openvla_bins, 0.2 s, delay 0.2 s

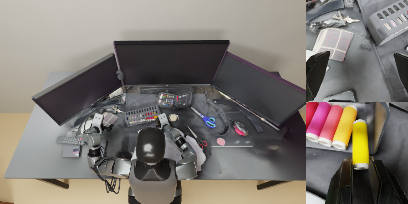R 51 131 1231, -29 -30 91, 93 -31 19, 16. L -280 128 1070, 30 -25 92, 94 26 -23, 82. Camera 1130, -1 -55 -83

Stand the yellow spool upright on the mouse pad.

131 134 120 128 128 128 0 128 128 128 128 128 128 255
